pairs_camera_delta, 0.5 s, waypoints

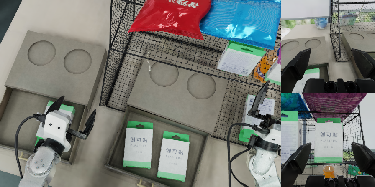R 311 -5 738, 29 -94 -17, 94 31 -12, 81. L -151 32 837, 37 -77 51, 92 36 -13, 81. Camera 934, 0 -35 -94

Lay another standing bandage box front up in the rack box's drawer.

R: position x=+7 y=-30 z=-10 rotation rx=-4.2 ry=-2.0 rz=+0.3 grip=+1 | L: position x=+0 y=+0 z=+0 grip=+1
